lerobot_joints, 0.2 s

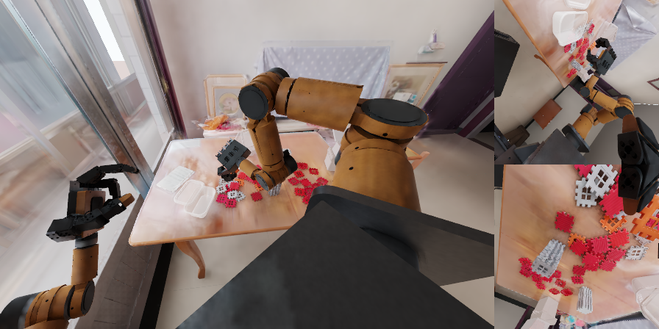R joints 2 87 91 108 24 -96 -21, 607 -362 103, -3 -33 -94, -81 56 -17, 51, tips -93 -73 150, -112 -133 147, -79 -142 150, -38 -91 41, -19 -109 34. L joints -90 -103 -95 93 21 43 89, 523 40 329, -39 -92 2, 92 -39 10, 69, tips -94 70 152, -117 143 154, -92 160 151, -37 91 42, -18 109 35. Torso joints 477. Base. Head -38 42. Camera 79 -39 686, 59 -46 -66, -61 -79 0
{"right_j1.pos": 2.3, "right_j2.pos": 86.6, "right_j3.pos": 91.3, "right_j4.pos": 108.3, "right_j5.pos": 23.7, "right_j6.pos": -96.3, "right_j7.pos": -21.4, "right_grip.pos": 34, "right_thumb_x.pos": -93.3, "right_thumb_y.pos": -72.6, "right_thumb_z.pos": 150.0, "right_index_x.pos": -112.2, "right_index_y.pos": -133.3, "right_index_z.pos": 147.4, "right_middle_x.pos": -79.0, "right_middle_y.pos": -142.2, "right_middle_z.pos": 150.2, "right_ring_x.pos": -37.8, "right_ring_y.pos": -90.5, "right_ring_z.pos": 41.3, "right_little_x.pos": -19.0, "right_little_y.pos": -108.9, "right_little_z.pos": 34.3, "left_j1.pos": -90.0, "left_j2.pos": -102.7, "left_j3.pos": -95.0, "left_j4.pos": 92.6, "left_j5.pos": 21.0, "left_j6.pos": 42.6, "left_j7.pos": 88.9, "left_grip.pos": 46, "left_thumb_x.pos": -93.5, "left_thumb_y.pos": 70.3, "left_thumb_z.pos": 152.1, "left_index_x.pos": -117.3, "left_index_y.pos": 142.9, "left_index_z.pos": 154.0, "left_middle_x.pos": -91.9, "left_middle_y.pos": 160.1, "left_middle_z.pos": 151.2, "left_ring_x.pos": -37.4, "left_ring_y.pos": 90.8, "left_ring_z.pos": 41.6, "left_little_x.pos": -18.4, "left_little_y.pos": 109.1, "left_little_z.pos": 35.0, "t1.pos": 476.7, "forward.pos": 0.0, "left.pos": 0.0, "turn_left.pos": 0.0, "pan.pos": -38.0, "tilt.pos": 42.0}

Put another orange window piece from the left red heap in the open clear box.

{"right_j1.pos": 4.3, "right_j2.pos": 86.1, "right_j3.pos": 91.5, "right_j4.pos": 109.7, "right_j5.pos": 23.3, "right_j6.pos": -95.9, "right_j7.pos": -21.9, "right_grip.pos": 33, "right_thumb_x.pos": -93.3, "right_thumb_y.pos": -72.6, "right_thumb_z.pos": 150.0, "right_index_x.pos": -112.5, "right_index_y.pos": -133.3, "right_index_z.pos": 146.6, "right_middle_x.pos": -79.1, "right_middle_y.pos": -142.2, "right_middle_z.pos": 150.2, "right_ring_x.pos": -37.7, "right_ring_y.pos": -90.7, "right_ring_z.pos": 42.1, "right_little_x.pos": -19.0, "right_little_y.pos": -108.9, "right_little_z.pos": 34.4, "left_j1.pos": -90.0, "left_j2.pos": -102.7, "left_j3.pos": -95.0, "left_j4.pos": 92.6, "left_j5.pos": 21.0, "left_j6.pos": 42.6, "left_j7.pos": 88.9, "left_grip.pos": 45, "left_thumb_x.pos": -93.3, "left_thumb_y.pos": 70.4, "left_thumb_z.pos": 152.0, "left_index_x.pos": -117.6, "left_index_y.pos": 143.2, "left_index_z.pos": 154.0, "left_middle_x.pos": -92.0, "left_middle_y.pos": 160.2, "left_middle_z.pos": 151.0, "left_ring_x.pos": -37.3, "left_ring_y.pos": 90.9, "left_ring_z.pos": 41.8, "left_little_x.pos": -18.4, "left_little_y.pos": 109.2, "left_little_z.pos": 35.2, "t1.pos": 476.7, "forward.pos": 0.0, "left.pos": 0.0, "turn_left.pos": 0.0, "pan.pos": -37.9, "tilt.pos": 42.0}
